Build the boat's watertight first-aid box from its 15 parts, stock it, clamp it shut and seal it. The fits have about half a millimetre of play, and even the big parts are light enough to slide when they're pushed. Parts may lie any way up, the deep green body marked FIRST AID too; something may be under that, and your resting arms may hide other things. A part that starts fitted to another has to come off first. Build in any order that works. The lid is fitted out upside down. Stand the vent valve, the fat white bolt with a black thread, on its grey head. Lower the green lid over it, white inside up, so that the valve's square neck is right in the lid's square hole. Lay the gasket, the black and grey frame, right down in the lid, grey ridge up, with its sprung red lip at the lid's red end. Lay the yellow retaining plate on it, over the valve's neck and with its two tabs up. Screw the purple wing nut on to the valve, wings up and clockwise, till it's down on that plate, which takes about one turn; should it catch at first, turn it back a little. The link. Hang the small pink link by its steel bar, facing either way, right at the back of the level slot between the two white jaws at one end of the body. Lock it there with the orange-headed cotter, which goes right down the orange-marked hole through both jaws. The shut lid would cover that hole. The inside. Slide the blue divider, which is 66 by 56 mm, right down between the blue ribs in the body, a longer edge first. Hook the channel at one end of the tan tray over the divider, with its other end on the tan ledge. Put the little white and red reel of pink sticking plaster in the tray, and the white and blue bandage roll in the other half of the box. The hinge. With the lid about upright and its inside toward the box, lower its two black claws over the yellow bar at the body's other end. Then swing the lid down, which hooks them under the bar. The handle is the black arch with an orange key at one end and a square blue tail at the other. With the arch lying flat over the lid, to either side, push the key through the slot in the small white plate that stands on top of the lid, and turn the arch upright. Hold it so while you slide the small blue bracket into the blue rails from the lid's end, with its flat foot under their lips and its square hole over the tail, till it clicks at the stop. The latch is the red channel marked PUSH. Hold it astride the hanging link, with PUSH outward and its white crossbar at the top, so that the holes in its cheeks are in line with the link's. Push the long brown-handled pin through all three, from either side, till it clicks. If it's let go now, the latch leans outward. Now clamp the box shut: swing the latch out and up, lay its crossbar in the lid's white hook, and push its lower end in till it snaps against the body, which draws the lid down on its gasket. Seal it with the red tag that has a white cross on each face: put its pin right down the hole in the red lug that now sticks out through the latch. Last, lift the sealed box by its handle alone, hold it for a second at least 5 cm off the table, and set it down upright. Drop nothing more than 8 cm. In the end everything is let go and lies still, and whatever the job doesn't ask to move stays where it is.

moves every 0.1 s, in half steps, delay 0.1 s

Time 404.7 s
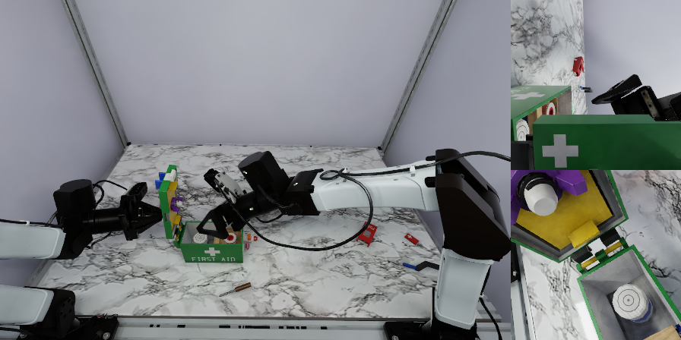C541 R476628346418556508535539585095 L449630352596511526512401498005

hold
hold
hold
hold
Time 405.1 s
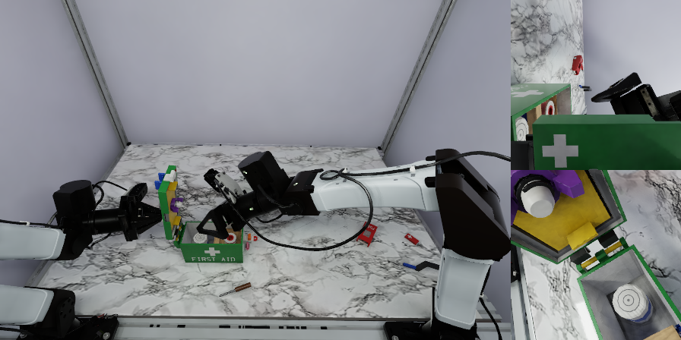C541 R476628346418556508535539585095 L449630352596511525512401498005

hold
L497506501
L497510501
L497512501
L496514503
L499510502
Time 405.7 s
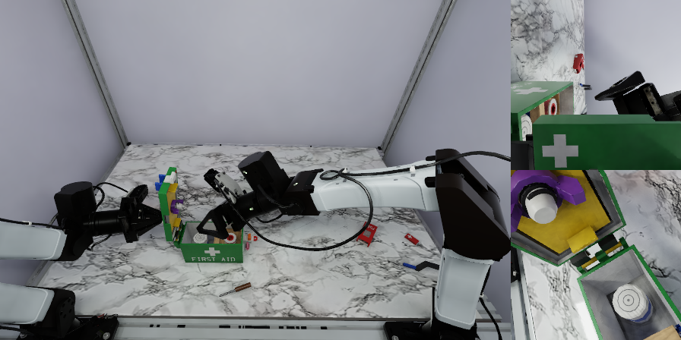C541 R476628346418556508535539585095 L449631352596511525511401499005

L502508501
L504506500
L504508500
L504508500
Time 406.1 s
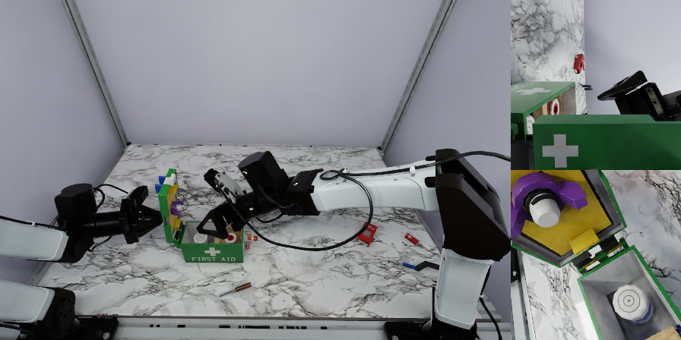C541 R476628346418556508535539585095 L449632352596510525511401498005

L504508500
L503508504
L503506508
L502506510
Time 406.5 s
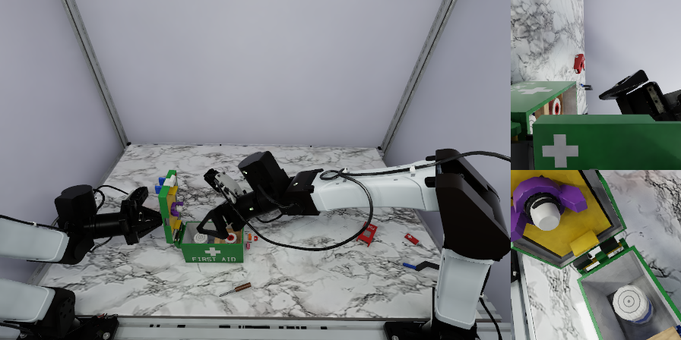C541 R476628346418556508535539585095 L449633351596510525511401498005

L503504512
L502504510
L500504509
L501506507
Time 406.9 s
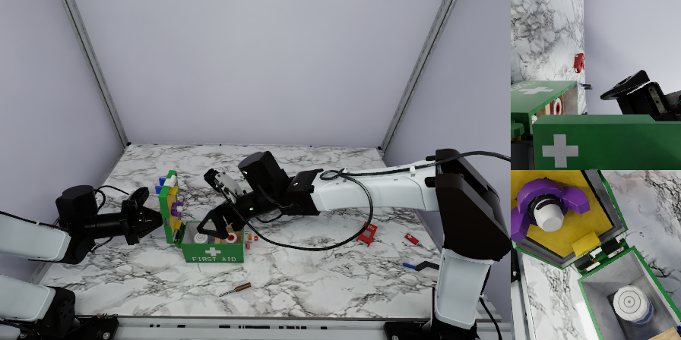C541 R476628346418556508535539585095 L449633351597510524510401498005

L500508504
L500512504
L497514505
L497516505
L497518505
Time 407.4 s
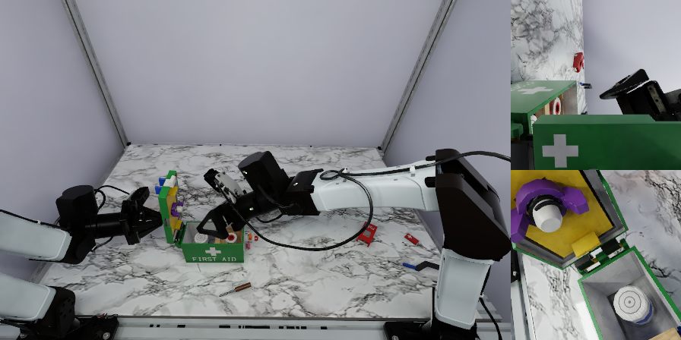C541 R476628346418556508535539585095 L449633351597509524510401497005

L497522505496494503496
L496526505494494504496
L496526505494494504496
L496526505491492505496
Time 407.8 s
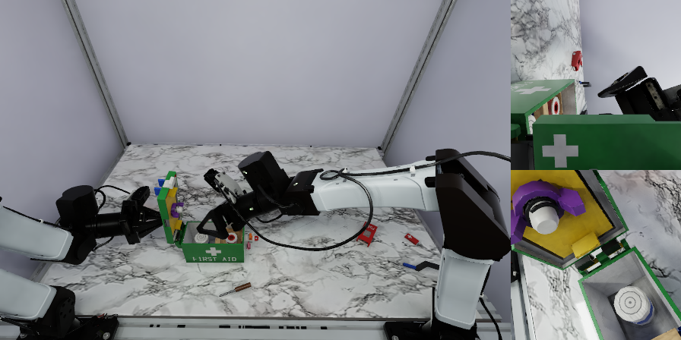C541 R476628346418556508535539585095 L449633351597508522509401494005

L495526506491492505496
L495526506491492505496
L495526506491492505496
L495526506491492505496
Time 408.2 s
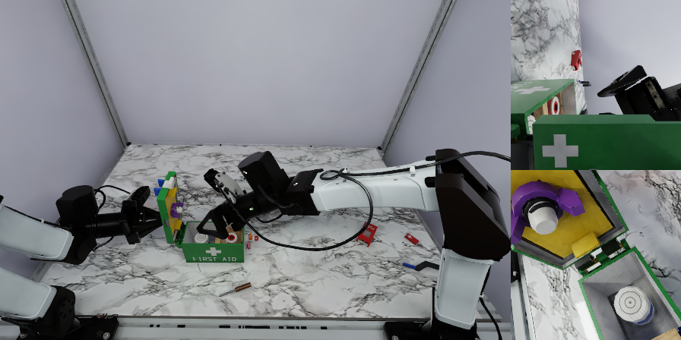C541 R476628346418556508535539585095 L449633351597508522509401494005

L496526505489492504496
L496526505489492504496
L496526505489492504496
L496526505488492506496
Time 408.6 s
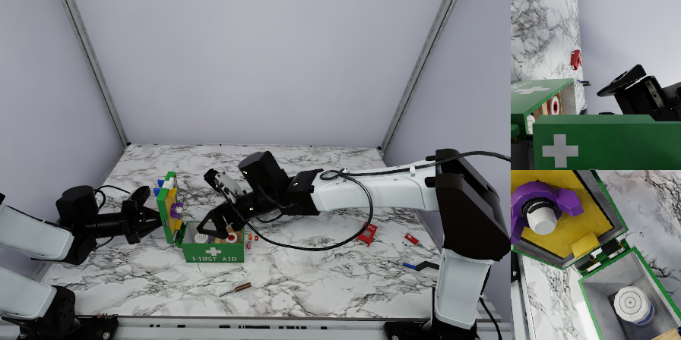C541 R476628346418556508535539585095 L449633351597507522509401493005

L496526505488492506496
L496526505488492506496
L496526505488492506496
L496524505489492504496
L496524505491492505496
L496524505491492505496
L496526505488492506496
L497516505488492506496
L497508505488492506496
L499500506491492505496
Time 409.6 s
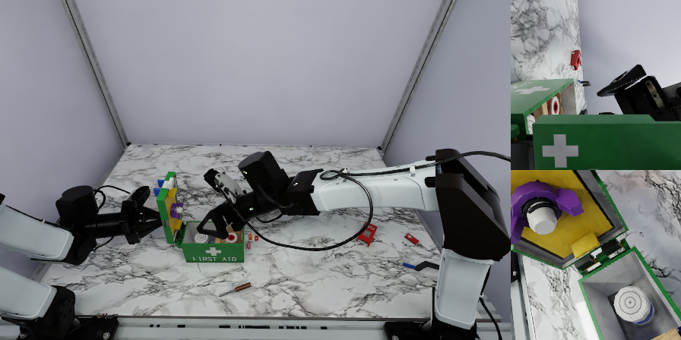C541 R476628346418556508535539585095 L449633351597508522509401494005

L499498506492494503496
L501498507495498502496
L501498507
L502500505
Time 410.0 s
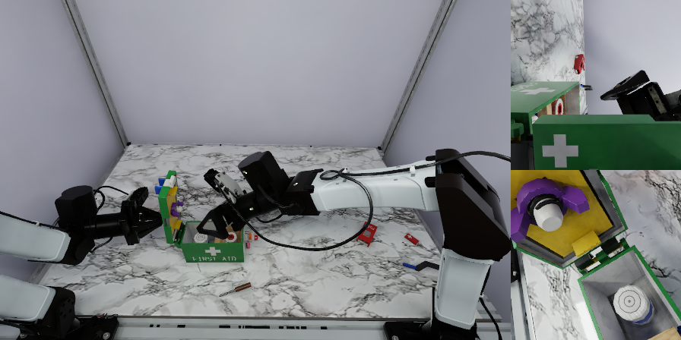C541 R476628346418556508535539585095 L449633351596510525511401497005

L502502505
L502504505
L502508505
L500512504
L500514504
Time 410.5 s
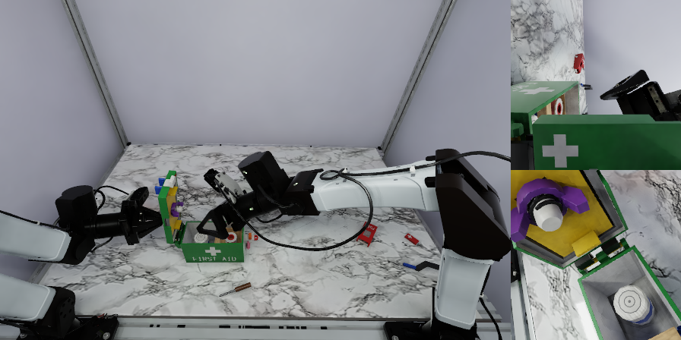C541 R476628346418556508535539585095 L449633351597509524510401497005

L499520506
L499524506494496504496
L497524505494494504496
L497524507491492505496
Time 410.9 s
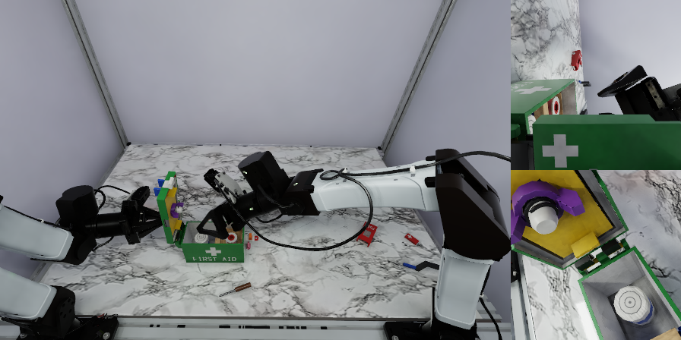C541 R476628346418556508535539585095 L449633351597508522509401494005

L497524507491492505496
L497524507491492505496
L497524507491492505496
L497524507491492505496
L497524507489492504496
L497524507489492504496
L497524507489492504496
L497524507491492505496
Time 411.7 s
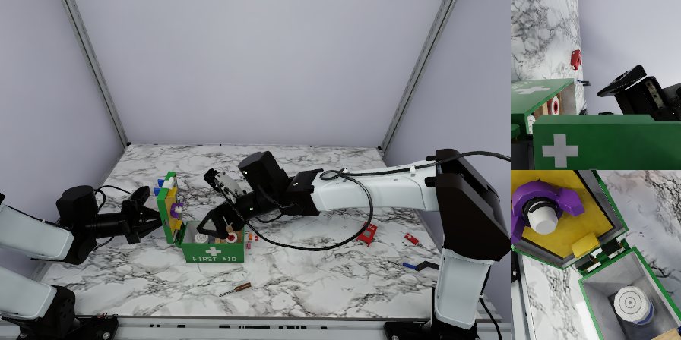C541 R476628346418556508535539585095 L449633351597507522509401494005

L497524507491492505496
L497524507491492505496
L497524507491492505496
L497516507491492505496
L498506508491492505496
L498502508491492505496
L498498508491492505496
L500498509494496504496
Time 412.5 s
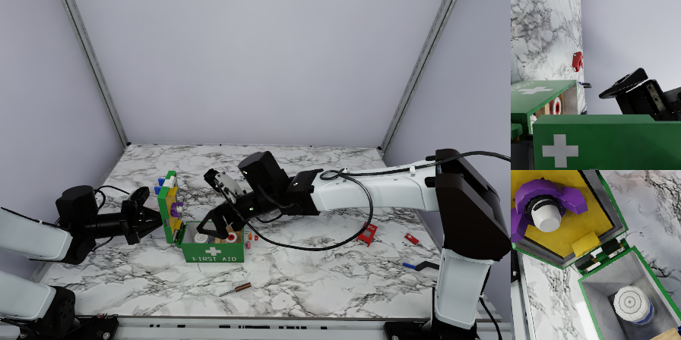C541 R476628346418556508535539585095 L449633352597509524510401497005

L500498509
L502500510
L503500508
L502504505
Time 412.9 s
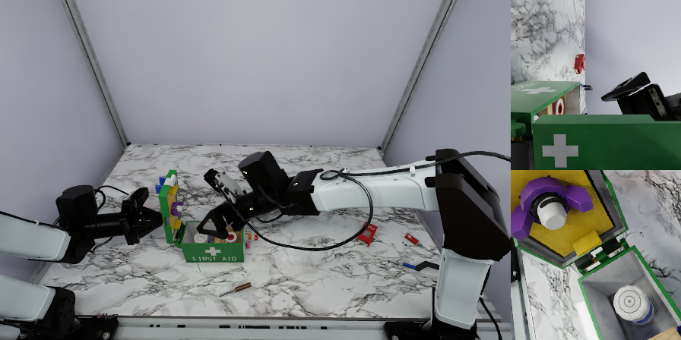C541 R476628346418556508535539585095 L449633352596510525511401500005

L502506505
L502510505
L499514506
L499518506
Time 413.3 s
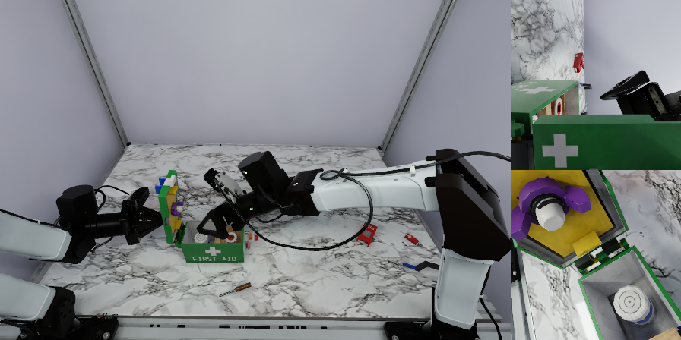C541 R476628346418556508535539585095 L449633352597509524510401498005

L499522506
L497522507496494503496
L497522507494494504496
L497524507493492505496
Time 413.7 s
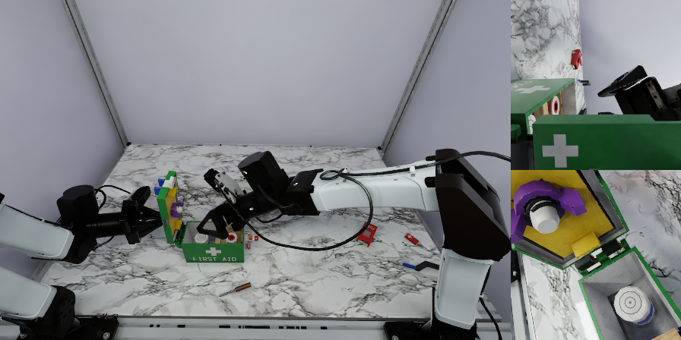C541 R476628346418556508535539585095 L449633352597508521509401495005

L497524507493492505496
L497524507493492505496
L497524507493492505496
L496524509493492505496
L497524507493492505496
L497524507493492505496
L497524507493492505496
L497524507493492505496
L497524507493492505496
L497524507493492505496
L497514507493492505496
L498506508493492505496
L497500510493492505496
L499496511494492504496
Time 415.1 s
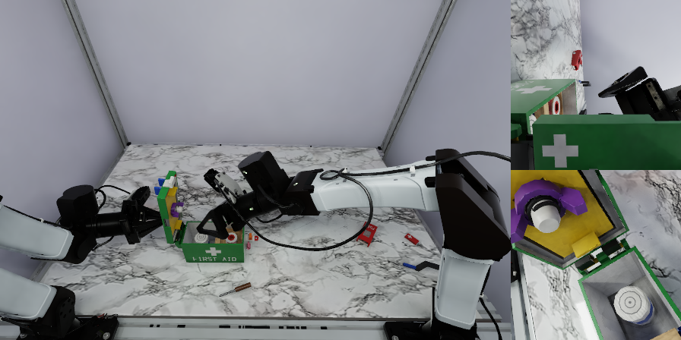C541 R476628346418556508535539585095 L449633352597508523510401496005

L499498511496494503496
L501498512
L502500510
L502500510
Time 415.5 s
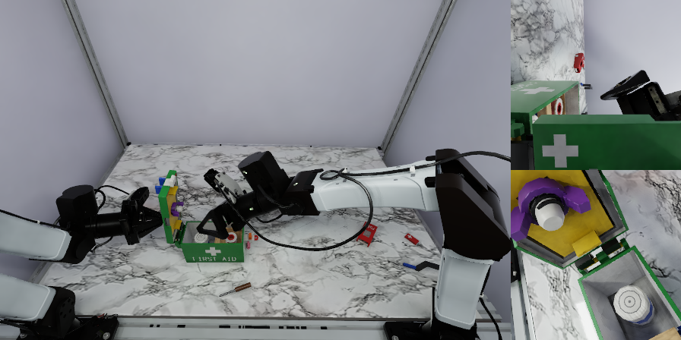C541 R476628346418556508535539585095 L449633352597510524510401498005

L500504509
L500506509
L500510509
L498514508
L498518508
L497522510496496503496
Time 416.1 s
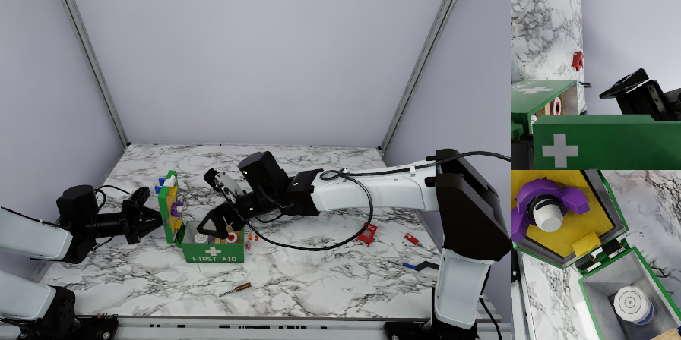C541 R476628346418556508535539585095 L449633352597509523510401497005

L497522510496494505496
L496524509494492504496
L496524509493492505496
L496524509493492505496
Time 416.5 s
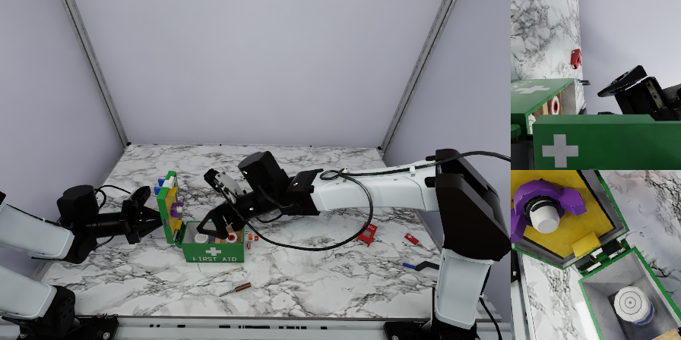C541 R476628346418556508535539585095 L449633352597507521509401495005

L496524509493490505496
L496524509493490505496
L496524509493490505496
L496524509493490505496
L496524509493490505496
L496524509493490505496
L496524509493490505496
L496524509493490505496
L496524509493490505496
L497510505491494505496
L496496503490496502496
L499474502496498503496
L500452500503502499496
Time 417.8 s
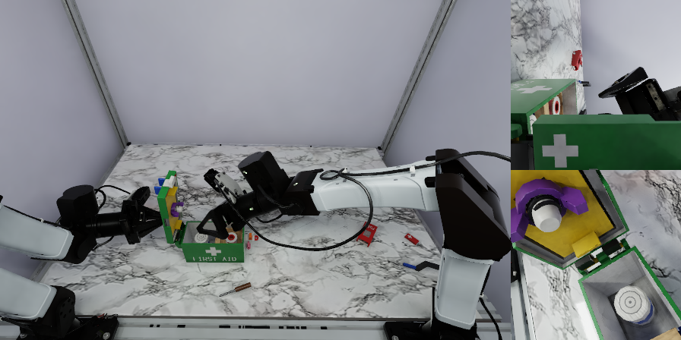C541 R476628346418556508535539585095 L449633352597509523509400497005

L502454501507504499496
L502456505510506498496
L503462508510506498496
L503464508511506496496
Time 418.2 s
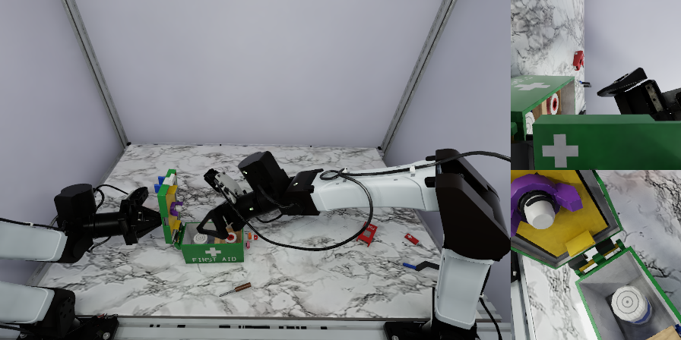C541 R476628346418556508535539585095 L449632351597511524511401500005

L503462508513506495496
L503460508515506496496
L504462506513506495496
L503468504512504497496
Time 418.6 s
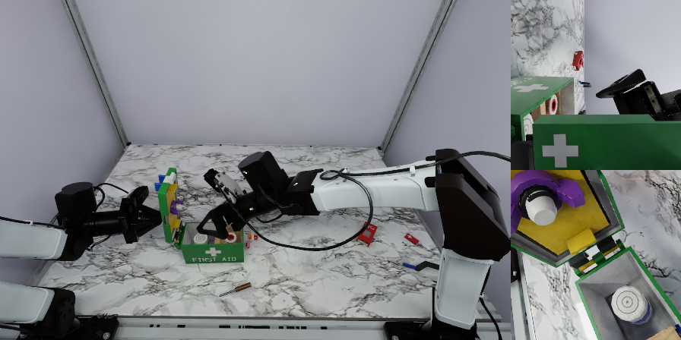C541 R476628346418556508535539585095 L449631352597510523511401499005

L501480498508504497496
L501490498
hold
hold
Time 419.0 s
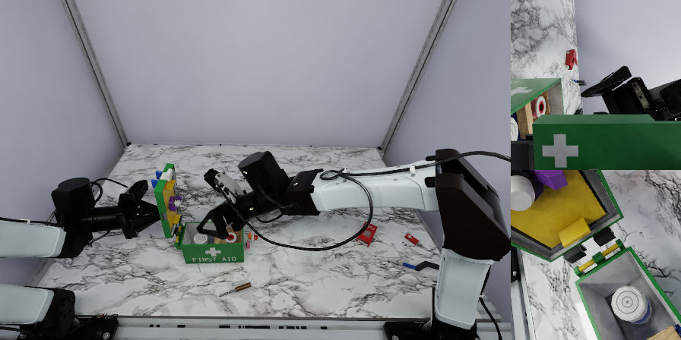C541 R476628346418556508535539585095 L449627352597508521509401495005

hold
L499504502
L499504502
L499504502
L499504502
L499504502
L499504502
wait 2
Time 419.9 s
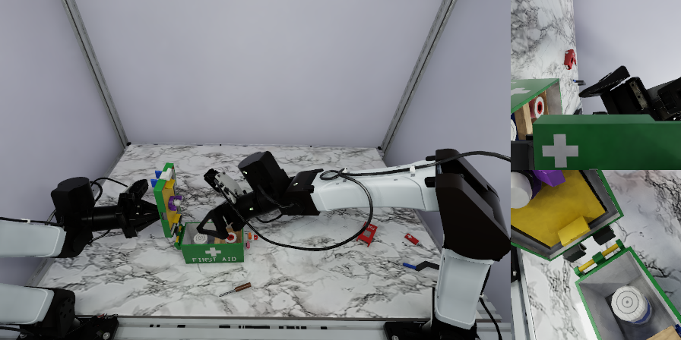C541 R476628346418556508535539585095 L449627352597508521509401494005

hold
hold
L502504496495490502496
L502508492491480505496
L502508492491482505496
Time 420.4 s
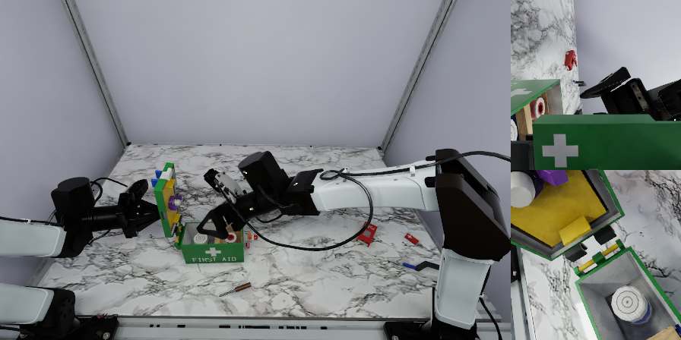C541 R476628346418556508535539585095 L449627352597508523509401494005

L502514487491488505496
L502524492488494503496
L502530492485496504496
L503526490488498503496
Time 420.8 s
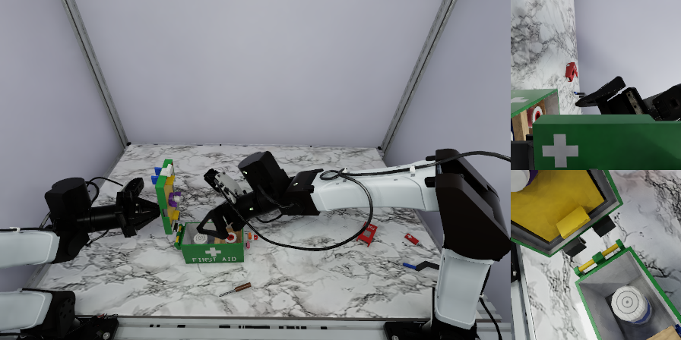C541 R476628346418556508535539585095 L449625352595509529511401494005

L503524488490498502496
L503518488493500501496
L502512492
hold
